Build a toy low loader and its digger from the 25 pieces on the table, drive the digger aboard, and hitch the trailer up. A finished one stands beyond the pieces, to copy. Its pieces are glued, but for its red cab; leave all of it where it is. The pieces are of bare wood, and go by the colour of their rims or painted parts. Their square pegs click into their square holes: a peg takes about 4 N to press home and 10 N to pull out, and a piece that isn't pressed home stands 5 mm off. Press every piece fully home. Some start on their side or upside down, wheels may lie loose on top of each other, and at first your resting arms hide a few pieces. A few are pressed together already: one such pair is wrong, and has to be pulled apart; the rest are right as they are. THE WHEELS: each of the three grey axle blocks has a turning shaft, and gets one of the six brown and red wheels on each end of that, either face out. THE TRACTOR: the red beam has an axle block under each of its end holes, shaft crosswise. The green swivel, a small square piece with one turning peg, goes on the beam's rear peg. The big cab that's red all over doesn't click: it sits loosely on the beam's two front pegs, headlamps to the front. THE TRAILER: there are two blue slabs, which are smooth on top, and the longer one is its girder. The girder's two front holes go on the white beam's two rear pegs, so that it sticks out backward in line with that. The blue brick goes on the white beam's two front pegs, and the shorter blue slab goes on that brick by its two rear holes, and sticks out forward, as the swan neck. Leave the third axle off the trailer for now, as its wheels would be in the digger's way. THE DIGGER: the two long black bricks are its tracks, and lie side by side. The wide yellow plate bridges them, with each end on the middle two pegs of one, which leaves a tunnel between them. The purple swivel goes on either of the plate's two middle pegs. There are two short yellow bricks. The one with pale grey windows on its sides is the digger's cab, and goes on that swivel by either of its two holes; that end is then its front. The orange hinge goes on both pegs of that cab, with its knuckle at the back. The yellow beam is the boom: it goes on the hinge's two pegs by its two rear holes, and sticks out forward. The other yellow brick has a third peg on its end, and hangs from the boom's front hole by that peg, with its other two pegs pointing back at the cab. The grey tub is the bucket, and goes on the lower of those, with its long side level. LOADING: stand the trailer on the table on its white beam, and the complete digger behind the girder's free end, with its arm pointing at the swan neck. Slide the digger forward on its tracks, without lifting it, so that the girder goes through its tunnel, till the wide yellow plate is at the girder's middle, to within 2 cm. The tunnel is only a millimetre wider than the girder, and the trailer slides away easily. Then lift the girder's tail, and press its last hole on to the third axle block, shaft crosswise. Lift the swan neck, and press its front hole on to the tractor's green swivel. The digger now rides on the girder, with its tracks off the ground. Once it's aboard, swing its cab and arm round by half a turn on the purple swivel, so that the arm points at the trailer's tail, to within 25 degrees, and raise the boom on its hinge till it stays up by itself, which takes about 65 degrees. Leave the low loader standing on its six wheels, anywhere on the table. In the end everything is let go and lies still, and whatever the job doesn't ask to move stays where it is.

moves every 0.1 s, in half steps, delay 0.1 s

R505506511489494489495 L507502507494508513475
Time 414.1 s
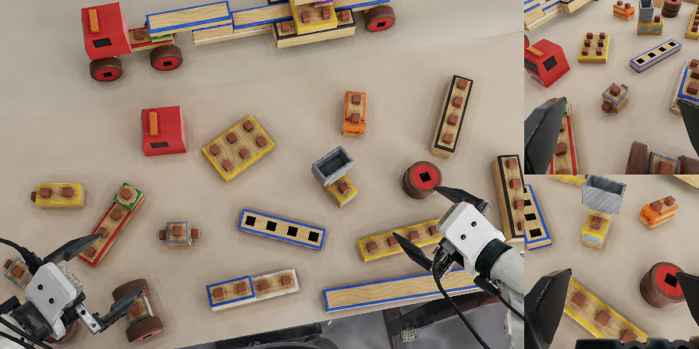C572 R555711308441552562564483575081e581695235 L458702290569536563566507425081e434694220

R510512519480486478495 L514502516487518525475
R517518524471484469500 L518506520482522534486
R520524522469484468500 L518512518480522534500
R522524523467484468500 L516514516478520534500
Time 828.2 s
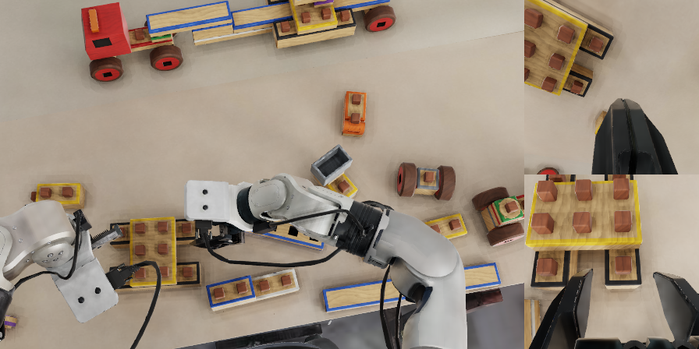C572 R477720306431572496495501600047e548681284 L444704290496600500413496451000e432649250

L519500514505490491500e500504504
L532500522506484483500e499506506
L541498529509480477500e499510510
L550494538511474473500e499512510
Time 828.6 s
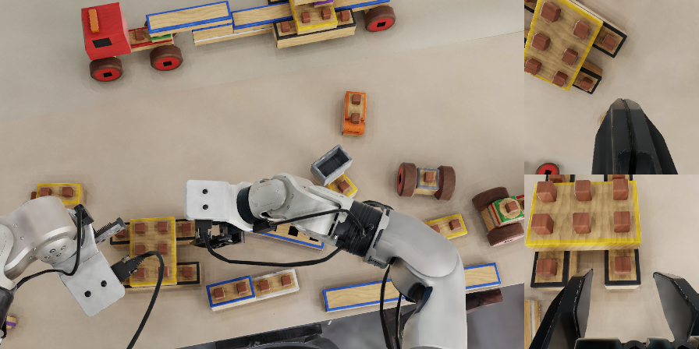C572 R477720306431572496495501600047e548681284 L447704293503600502417504444000e432650250

L553490544512468469500e499514510
L557484549512464463500e499516510
L557480551513458459500e499518510
L554476554511454457500e497520508
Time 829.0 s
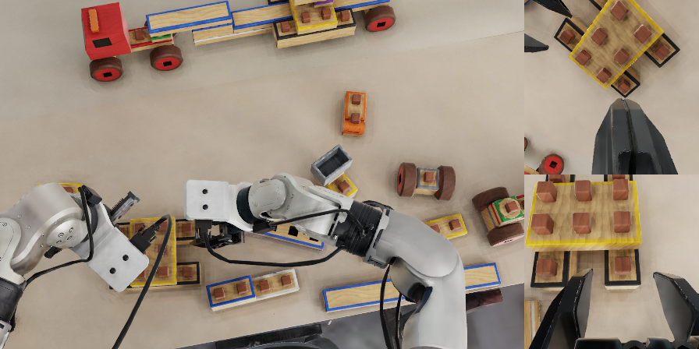C572 R477720306431572496495501600047e548681284 L456703300522597511434523429000e431653252

L550474554509450457500e497522510
L544472553507448455500e497524508
L535472550503444456500e497524506
L527472547499444456500e497526506
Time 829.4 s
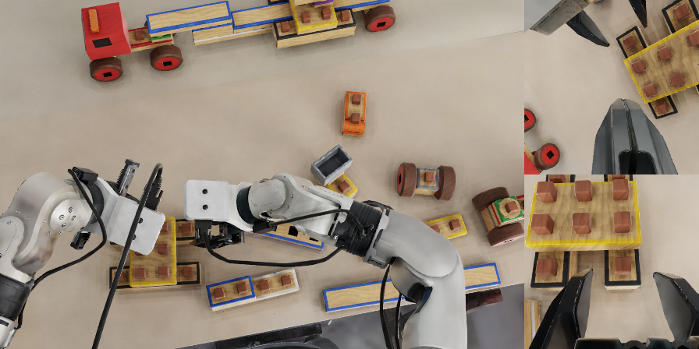C572 R477720306430572496495501600047e548681284 L464701309541588523468537413000e431658254

L517476542497444457500e496526502
L508478537495442457500e496526500
L499482530490444461500e496526498
L493488523486446462500e496526498
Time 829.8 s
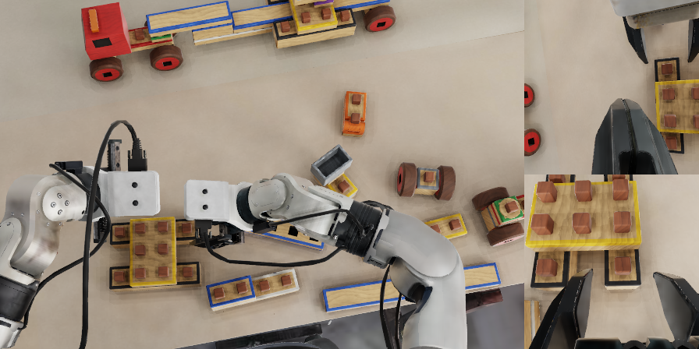C572 R477720306430572496495501600047e548681284 L466700314552578534510534407000e430663254

L488492517486448466500e496526496
L483498510483450470500e495524493
L482502502481456474500e497522492
L482502498482462478500e497518492
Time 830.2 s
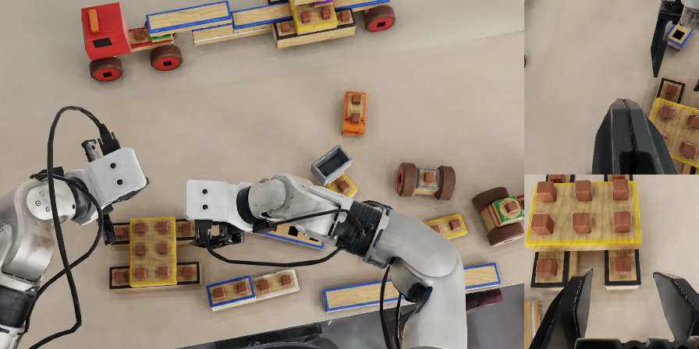C572 R477720306430572496495501600047e548681284 L464702316555573541543517412000e429668253

L483504494484466482500e497516492
L485504492486472484500e497514492
L487504490487478488500e497512492
L491502493491484493500e499508494
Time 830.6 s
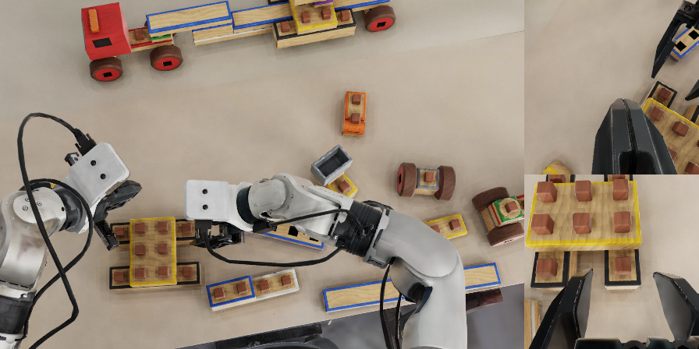C572 R477720306430572496495501600047e548681284 L461704314555571543560501420000e429671252

L493500495494490495500e498504496
L496498498e498502498
L498496500
L498496500
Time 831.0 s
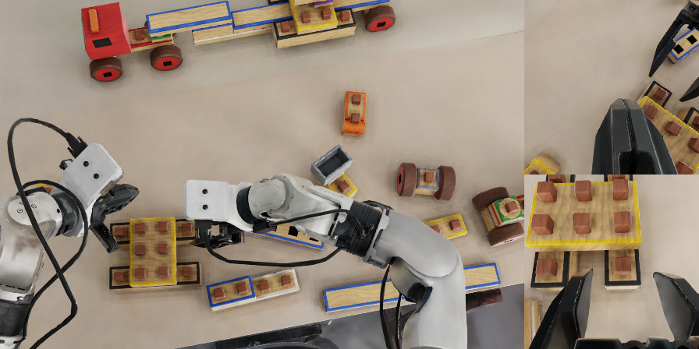C572 R477720306430572496495501600047e548681284 L461704313556571543563497423000e429672251

hold
L496498500
hold
hold
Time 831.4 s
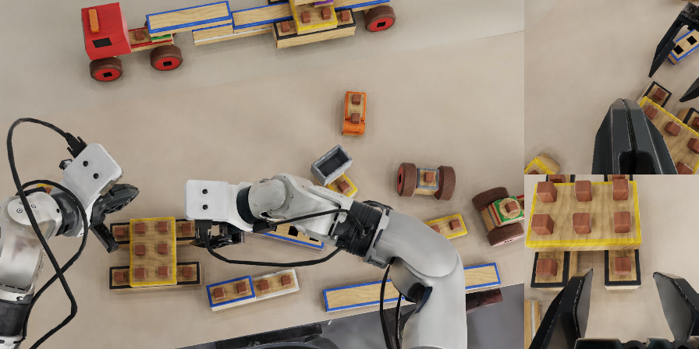C572 R477720306430572496495501600047e549681284 L461704313556571543564497423000e429672251

L498496502
L498496502
L498498502
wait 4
R529494507500510500500 L496496500505498493540
R559486513500520500500 L494496497508494483540
R575482513500526500500 L494494497511492475540
R546490501498518500500 L496488502510496481525
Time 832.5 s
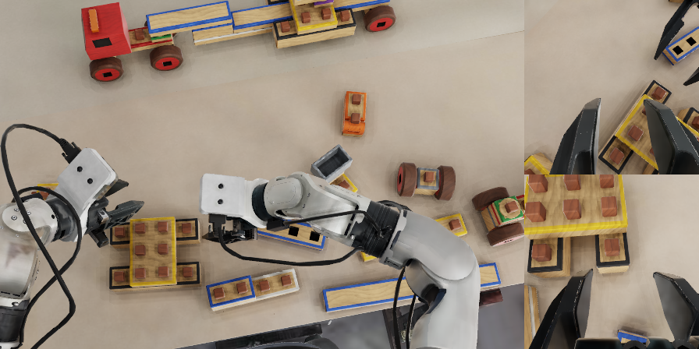C572 R485718309431572503505500600047e555680283 L460705312559566546565494425044e428673248

R544488501498518502500 L494486501512494481511
R559488509498522502500 L488488497512492479500
R579484513498528500500 L485492494513490475500
R548488505498518500500 L492484501512494483500
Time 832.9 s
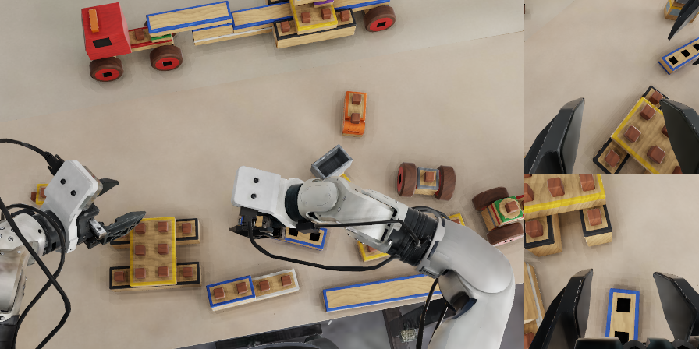C572 R496715311431572513519500598047e564679279 L458705311565556551567489427055e427675243

R548488505498518500500 L486484498512492483500
R561490511498522500500 L479486494512488481500
R581486515498530500500 L471488489513484477500
R550490506498518500500 L482482496512490485500
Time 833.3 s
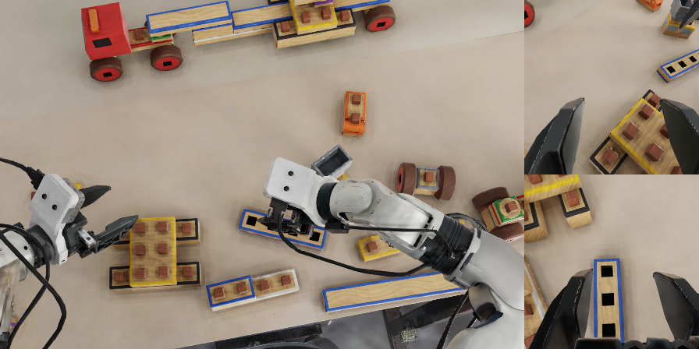C572 R506713313434572522532500595047e571676275 L455705309567546558571485431055e426676237

R550488506498518502500 L475482493514486487500
R563490511498524500500 L463486486514482487500
R581486515498530500500 L454490479514478483500
R549488510500518502500 L473476493515488490500
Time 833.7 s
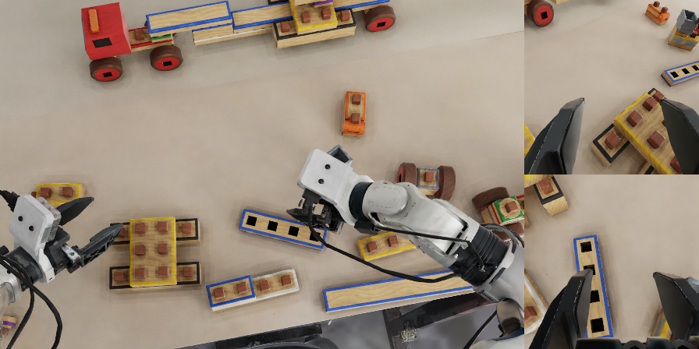C572 R517710315438572530545501589047e577673269 L449706306564538567576482438055e426677231

R549488510500518502500 L465482486515484494500
R563488513500524500500 L451496472513478495500
R583484515498530500500 L440502461513474493500
R551488510500520500500 L464484482515484496500
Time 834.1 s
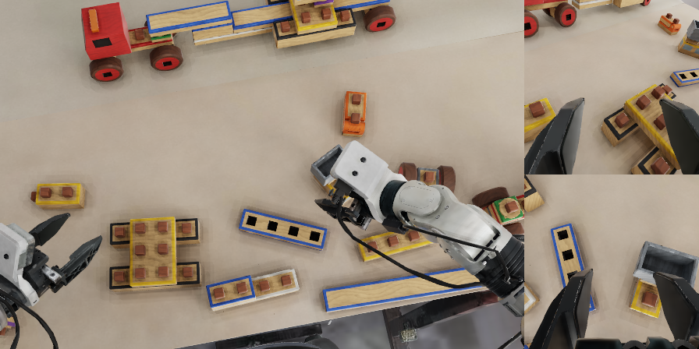C572 R528708317442572539556501583047e581670265 L441706301556532577583482447055e427677223

R524496505500510500500 L462494478512484499500
R510502503 L454510463508480503500
R510506501 L443522449506476505500
R510506499 L461510467506484505500
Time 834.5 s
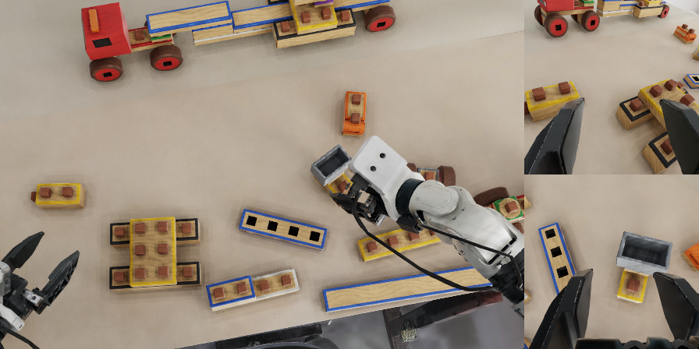C572 R530706318443571541559501581047e582668262 L433708295546528584589484457055e429679216

R510506499 L463514468505486507500
R510506499 L459528455503484508500
R510506499 L450538442501480510500
R510506499 L466524460501488508500
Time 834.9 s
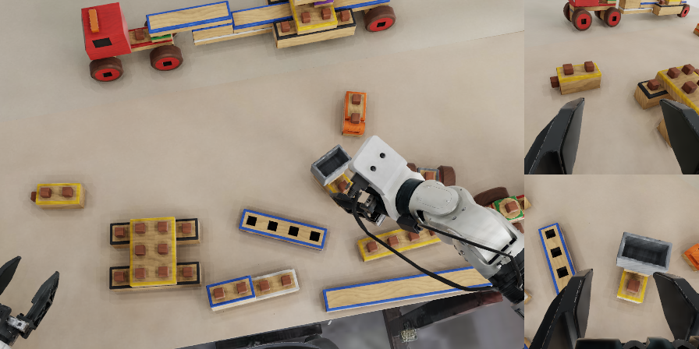C572 R530706318443571541559501581047e582668262 L426712288536526590593489466055e432682210

R506504501 L466524460501488508500
R504502500 L459532451499484508500
R504502500 L454538444499480508500
L467530458499486508500
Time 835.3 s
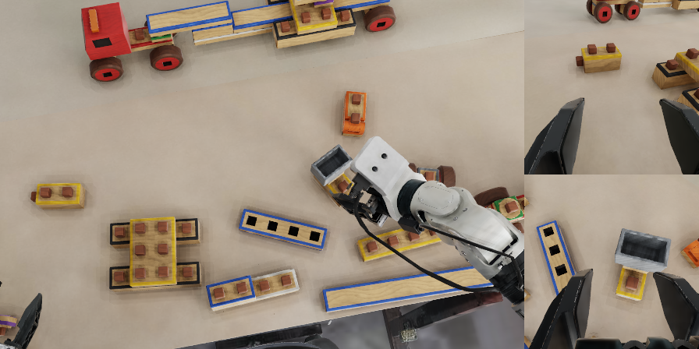C572 R530707318444572541559501580047e582668262 L419716282526526593597493475055e435684206

R504502500 L472526463497488506500
R504502500 L476524463497490506500
L478524463498490504500
L480522467498492504500
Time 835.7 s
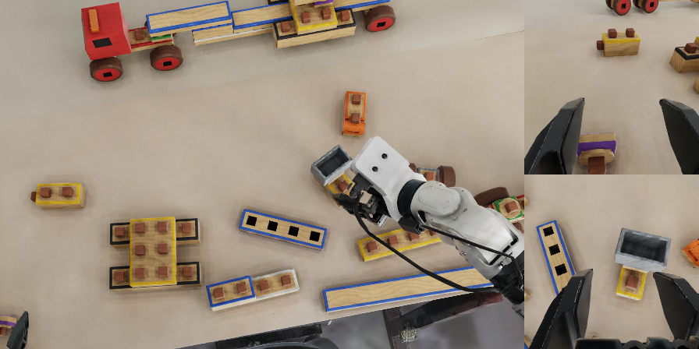C572 R530707318444572541560501580047e582668262 L414719277518525595598497482055e437687205

L485518474498494504500
L489516477496496504500
L491516477496496502500
L490514479496496502500
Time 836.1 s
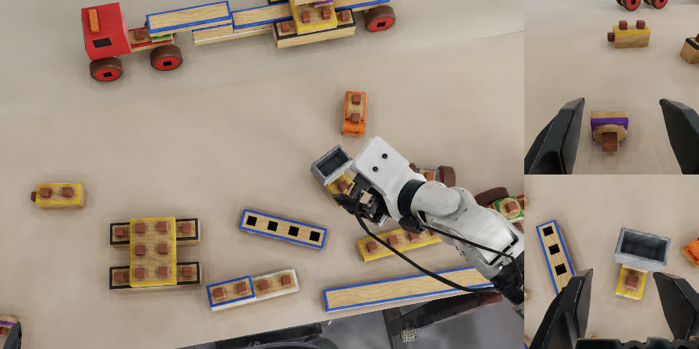C572 R531707318444572541560501580047e582668262 L412721274514525596599499486055e438689204

L490514479496496502500
L490514479496496502500
L494512483
L500508486
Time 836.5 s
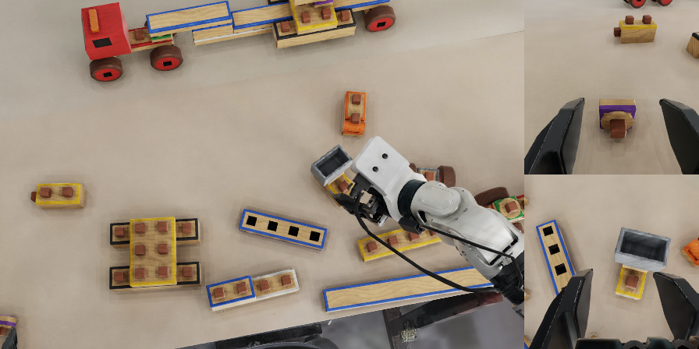C572 R531707318444572541560501580047e582668262 L410722272512525596599499488055e439689204

L501506488
L503506490
L503506490
L503506490
L503506490
L503506490
L503506490
L503504494
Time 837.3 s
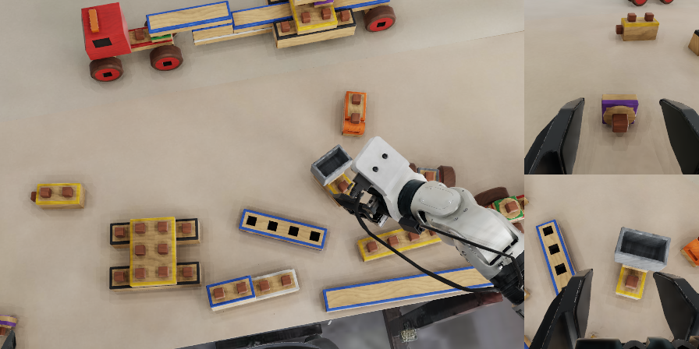C572 R531707318444572541560501580047e582668262 L410723271511526596599499489055e439689204

L502504496
hold
hold
hold
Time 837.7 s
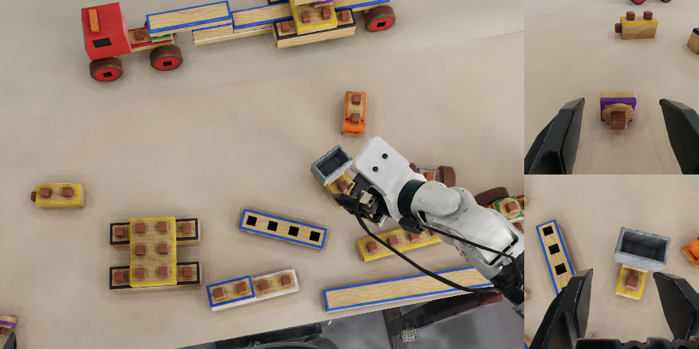C572 R531707318444572541560501580047e582668262 L410723271512526596599499488055e439689204

hold
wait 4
L499510506
L497520512500496502500
L498526516
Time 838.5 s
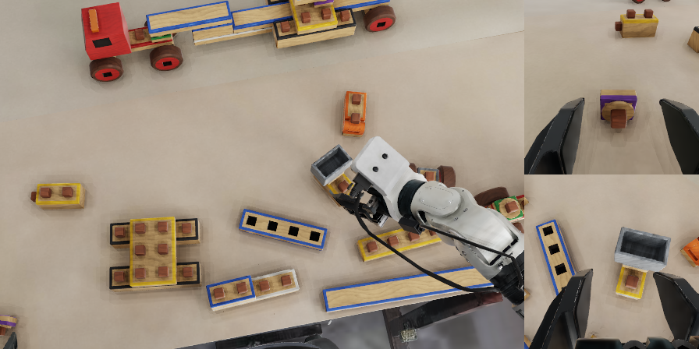C572 R531707318444572541560501580047e582668262 L410724272512526596599499488055e439690205

L500526514
L501518512
L501514508
L501508506498500500460
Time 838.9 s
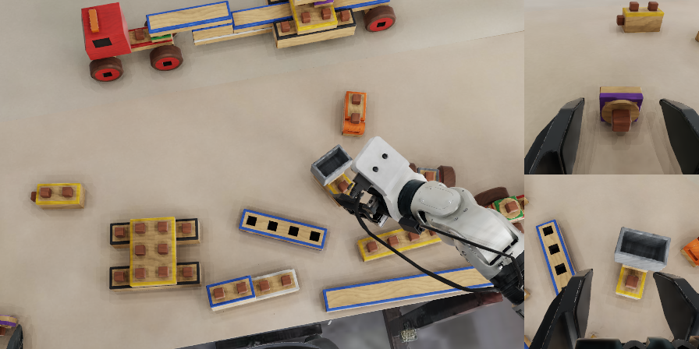C572 R531707318444572541560501580047e582668262 L410728274511527596599500489055e439693207

L500504504500500500460
L500502502500500500460
L500502502500500502471
L502502502500500500471
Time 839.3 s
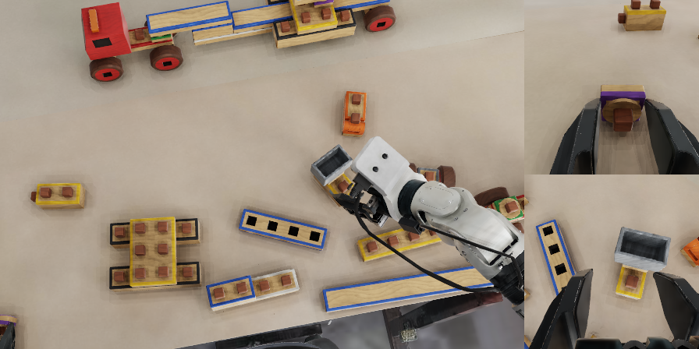C572 R531707318444572541560501580047e582668262 L410728274510527596599500489031e439693207

L502500502500502500471
L502492502
L500486500
L500458502
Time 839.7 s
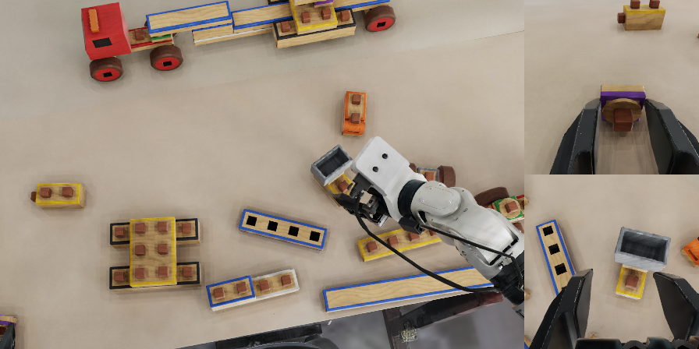C572 R531707318444572541560501580047e582668262 L411728274511528595599499489031e439691206

L497432506
L499444510
L501468512
L497486510
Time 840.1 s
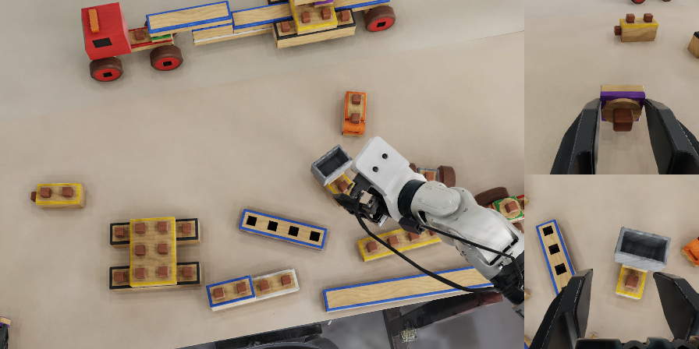C572 R531707318444572541560501580047e582668262 L411721274512528595599499488030e438687203

L497490506
L498492504
L498492504
L498494504
L496494504
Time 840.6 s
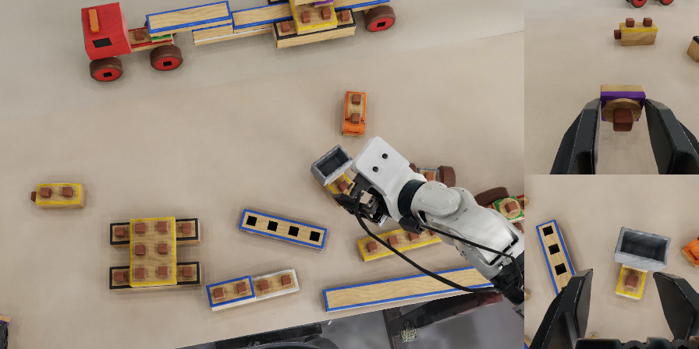C572 R531707318444572541560501580047e582668262 L410720274511527596599500488031e438687203

L498496504
L498496502
L498496502
L498496502
L498496502
L498496502
L498496502
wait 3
